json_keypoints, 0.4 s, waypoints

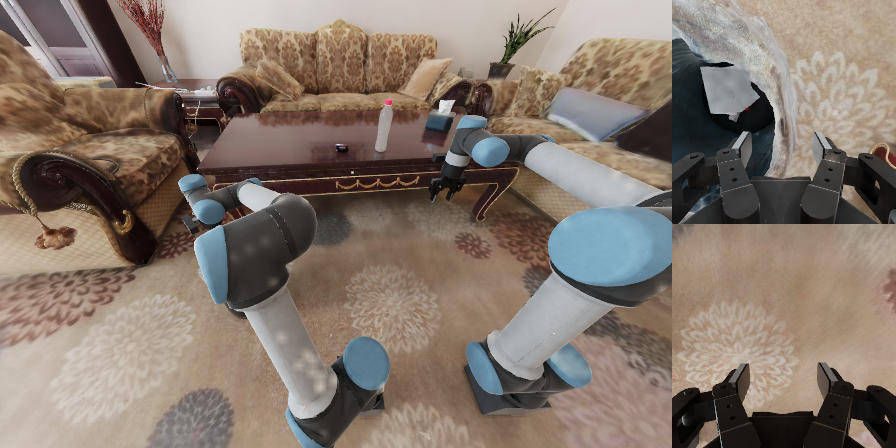R 540 -104 475, 0 0 -100, 17 -99 0, 60. L 451 796 305, 0 0 -100, 72 69 0, 55. Camera -164 341 970, 74 -2 -67, -1 -100 2
{"right": {"points": [541.0, -103.8, 594.8, 533.7, -64.1, 474.9, 547.0, -142.9, 474.7]}, "left": {"points": [451.2, 796.7, 425.2, 477.9, 822.4, 305.0, 423.4, 770.5, 305.3]}}

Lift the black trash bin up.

{"right": {"points": [541.2, -103.7, 594.9, 533.9, -64.1, 475.0, 547.2, -142.9, 474.8]}, "left": {"points": [452.2, 795.6, 371.6, 472.0, 814.7, 251.5, 431.4, 776.1, 251.7]}}
